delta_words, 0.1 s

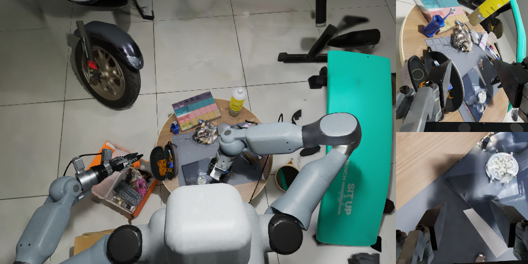R 78 1204 230, -15 96 -22, -91 -4 42, 52. L -252 1050 283, 74 41 53, 63 -71 -33, 48. Camera 1258, 0 94 34, 100 0 0

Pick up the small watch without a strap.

R right 10 down 1 away 1 tipaway 1 ccw 2 tipright 1 open 1 L right 13 down 5 away 3 tipnear 1 tipright 3 close 1
